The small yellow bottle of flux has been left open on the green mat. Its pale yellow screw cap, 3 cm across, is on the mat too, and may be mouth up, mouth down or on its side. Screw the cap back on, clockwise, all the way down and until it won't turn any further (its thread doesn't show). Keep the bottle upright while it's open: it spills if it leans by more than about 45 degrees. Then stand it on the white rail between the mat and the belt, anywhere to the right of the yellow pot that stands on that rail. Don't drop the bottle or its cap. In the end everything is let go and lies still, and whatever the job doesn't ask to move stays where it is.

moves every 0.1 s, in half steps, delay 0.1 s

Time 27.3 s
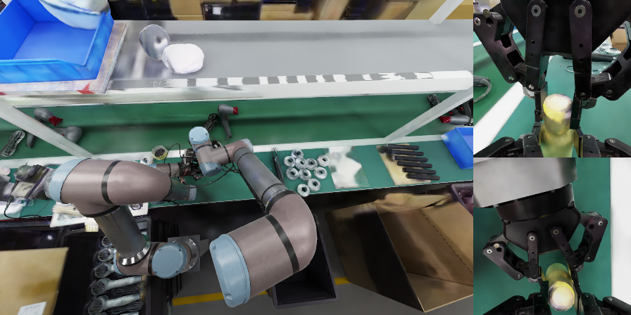C566 R469721335500600499498501600030 L471729335582551526530499405040

R500500502500578500490
R500500502500578500490
R500500502502578500490
R500500502502580500490
R500500502502580500490
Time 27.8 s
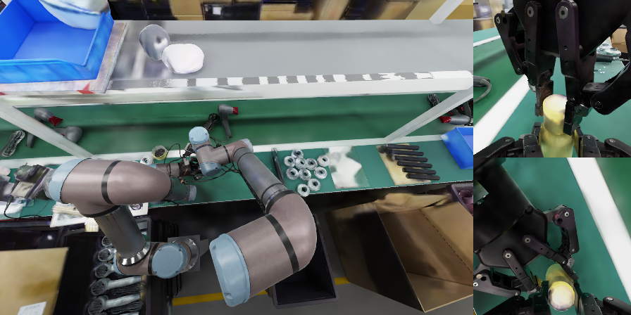C566 R469721335500600499538501592030 L471729335582550526530499405040

R500500502502580500490
R500500500502580500490
R500498500500578500490
R502498500500578500490
R502498500500560500490
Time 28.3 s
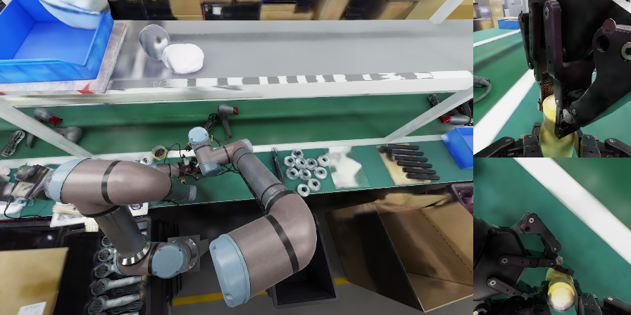C566 R469721335500600499575500566031 L471729335583550526530499405040

R502500500500540500490
R502500500500524500490
R500500500500512500490
R500500500500506500490
hold
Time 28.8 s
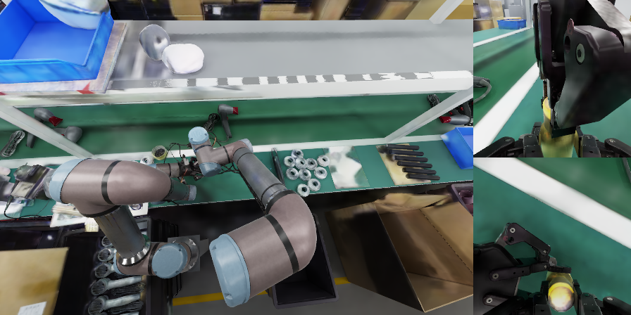C566 R469721335500600499585500552030 L471729335583550526530499405040

hold
hold
hold
R500500500500500500518
R500500500500498500518
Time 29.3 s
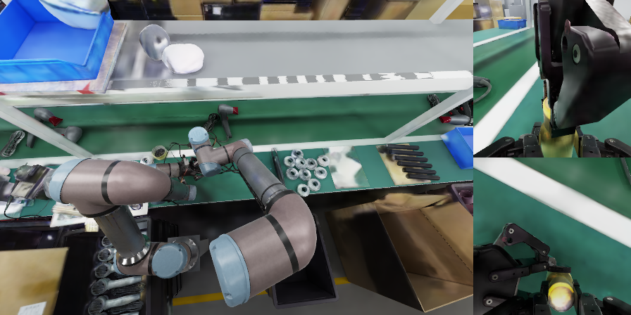C566 R469721335500600499586500551030 L471729335582550526530499405040

R500500500500498500518
R500500500500498500518
R500500500500500500515
hold
hold
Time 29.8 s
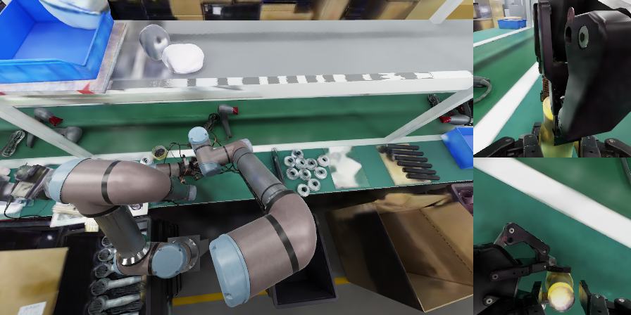C566 R469721335500600499586500552048 L471729335582550526530499405040

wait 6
R502488500
R502476500
R502474500
R506466501502500502505
R510462501502500502505
R514458501502500502505
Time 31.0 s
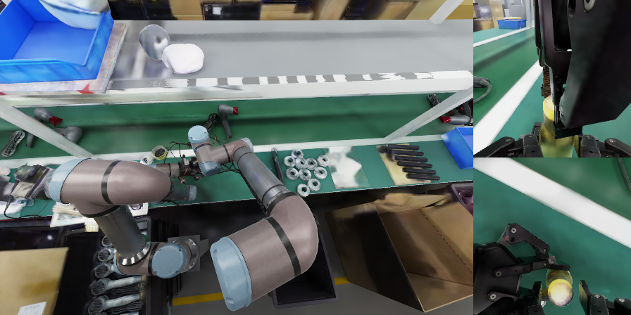C566 R469718335500600499586500551048 L471729335582550526530499405040

R516454501500500500505
R518452500
R516460501
R518460500500498500509
R520462500500498500509
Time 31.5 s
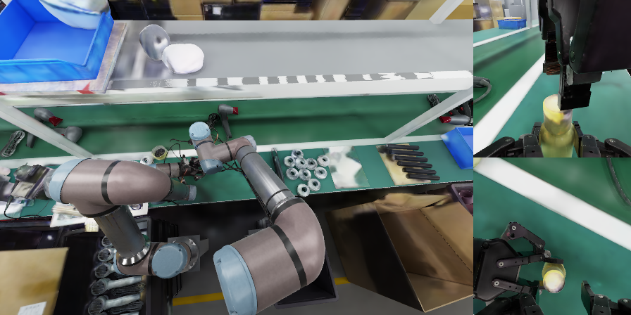C566 R472712335500600499586501551054 L471729335582550526530499405040

R524460500500500500509
R526458500500500500509
R528458500
R526462500
R526462500
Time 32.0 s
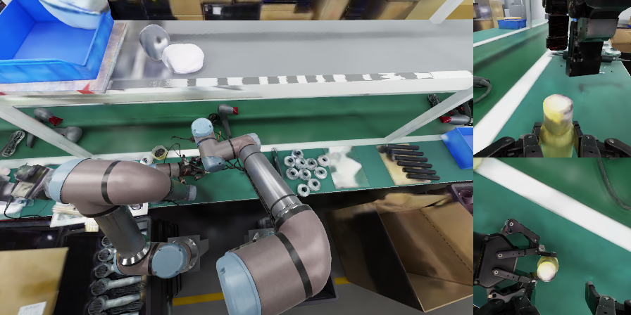C566 R475707334500600499586501551063 L471729335582550526530499405040

R528462500
R522468498
R516478499
R510486499
R506492499
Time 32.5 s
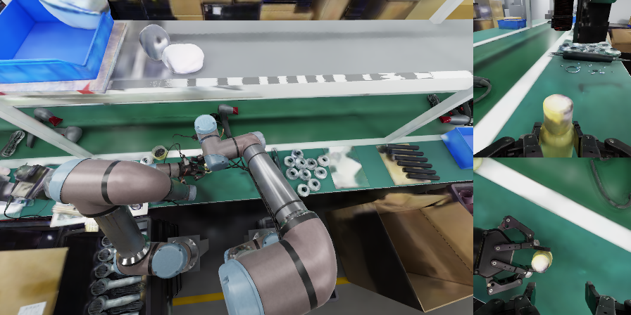C566 R479702334500600499586501551063 L471729335582550526530499405040

R504494502
R502496502
hold
hold
hold
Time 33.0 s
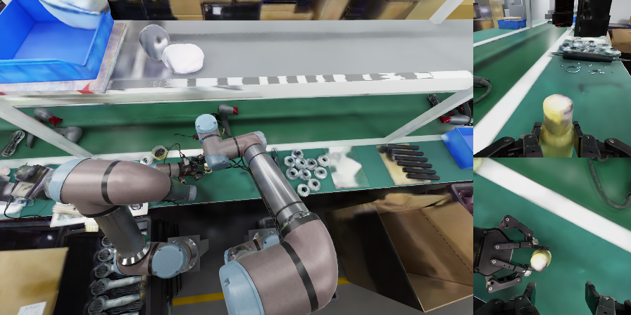C566 R479701334500600499586501551063 L471729335582550526530499405040

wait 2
L498502520
L492510569502498502490
L485516632504498506490
L475520683505498508490
L471520705505500510490
L473516681505500508490
L479510630502500506490
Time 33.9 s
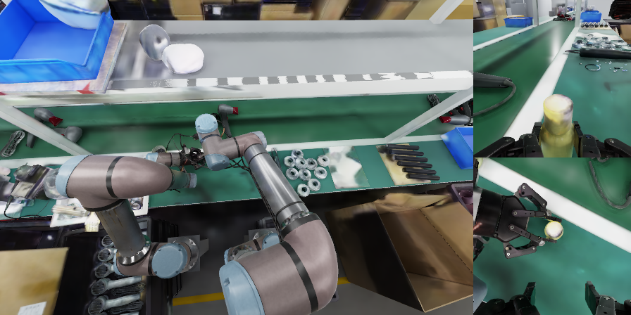C566 R479701334500600499586501551063 L468731354581552527531502405040

L487504579
L491502541
L496502520
L499502508
L500502504
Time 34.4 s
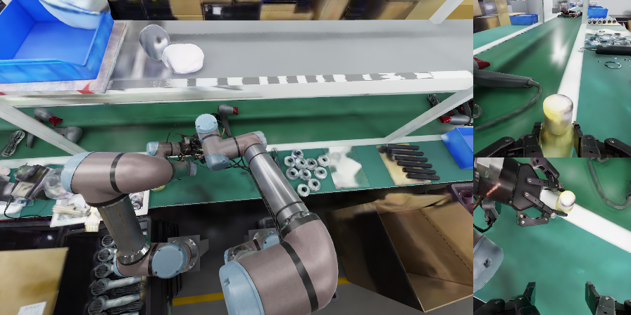C566 R479701334500600499586501551062 L466732367580553528531504405040

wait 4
L500502498
L500504500
L500508500
L500512500
L500514500
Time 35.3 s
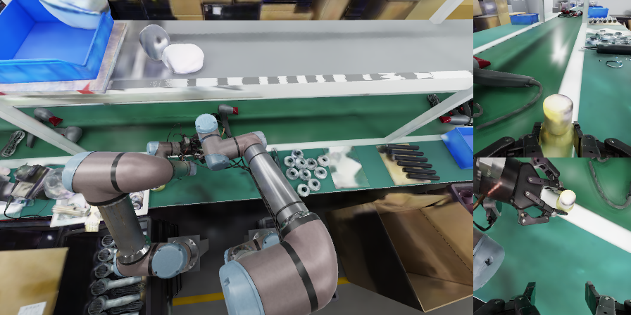C566 R479701334500600499586501551062 L466733367580554528531503405040

L500514502
L500510502
L500508502
L500504502
hold
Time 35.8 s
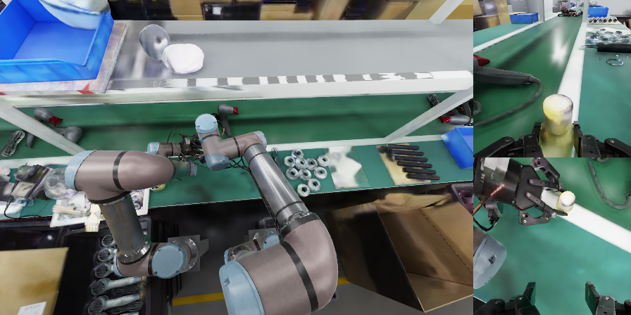C566 R479701334500600499586501551062 L466734367580553528531504405040

hold
hold
L500502500500500500522
L500502500500500500522
L500502500500500500522
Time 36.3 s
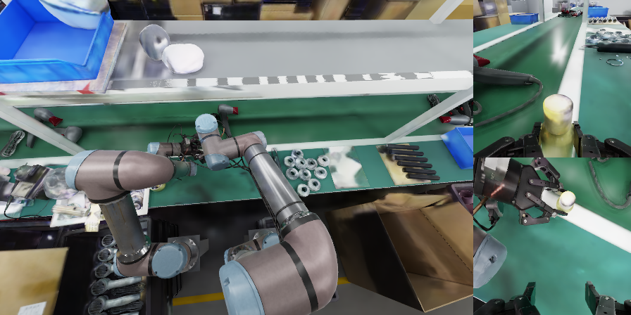C566 R479701334500600499586501551062 L466734368580553528531504405040

L500502500500500500522
L498502500500500500522
L500500500500500500509
hold
hold
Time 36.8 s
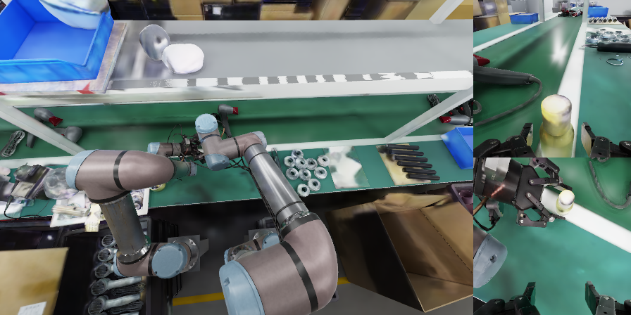C566 R479701334500600499586501551062 L466735368580553528531504405062

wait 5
L492492497
L483484493
L475476492500500500513
L471468488500500500513
L469466489500500500513
L467464489500500500513
L467464487500500500507
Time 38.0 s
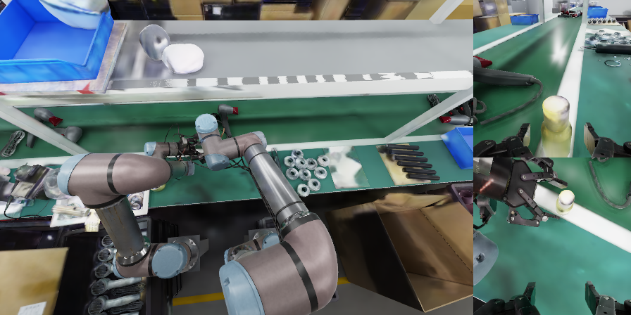C566 R479701334500600499586501551062 L463731366580553528531504405075

L473472490
L473472490500500500509
L473470490500500500509
L471468488500500500509
L469466489500500500509
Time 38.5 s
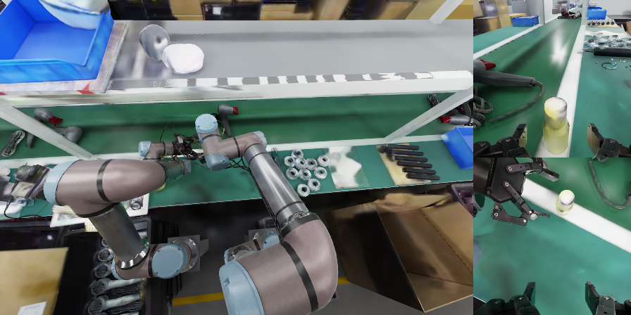C566 R479701334500600499586501551062 L459727365580553528531504405077

L467464487500500500505
L473472490
L473472490
L473472490
L479478492
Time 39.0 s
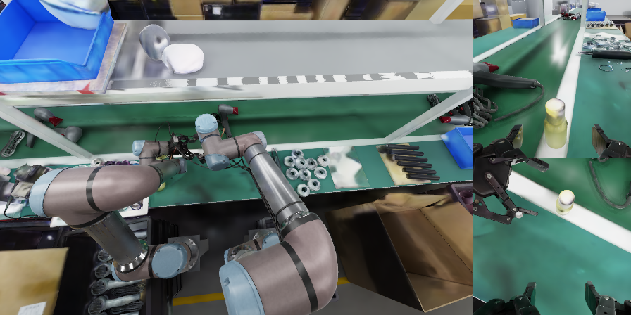C566 R479701334500600499586501551062 L454722363580553528531504405084

L485484493
L492490497
L496494498
L498496498
hold
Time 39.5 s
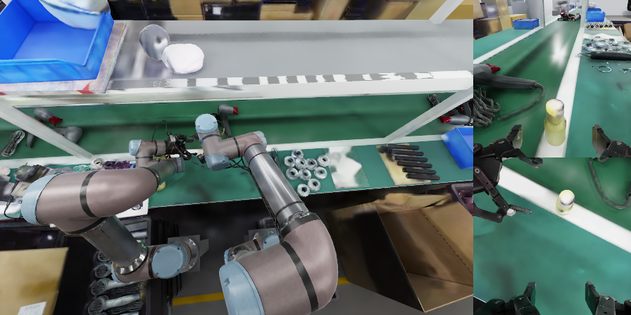C566 R479701334500600499586501551062 L452720363580553528531504405084

hold
hold
hold
hold
hold
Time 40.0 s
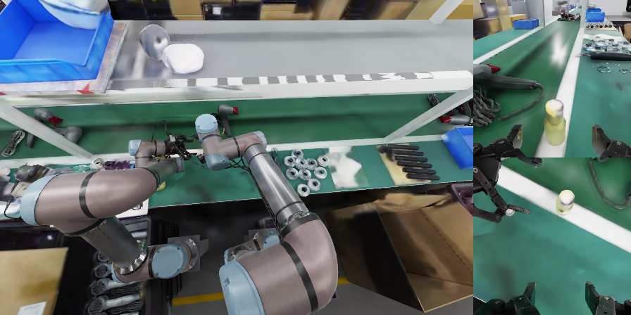C566 R479701334500600499586501551062 L452719362580553528531504405084

hold
hold
hold
hold
hold
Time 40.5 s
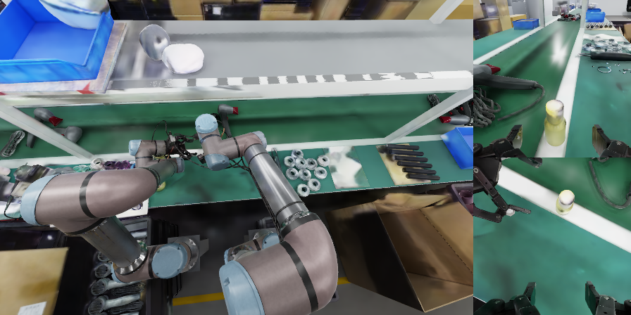C566 R479701334500600499586501551062 L452720363580553528531504405084

hold
hold
hold
hold
hold
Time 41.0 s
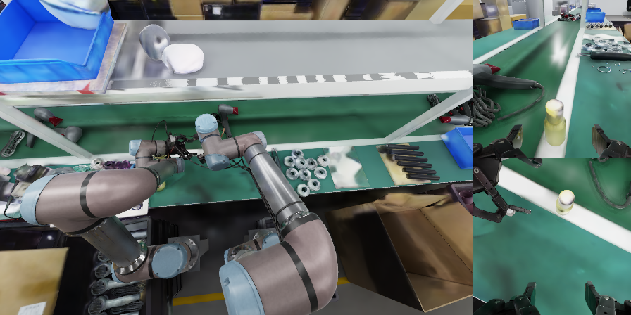C566 R479701334500600499586501551062 L452720363580553528531504405084

done
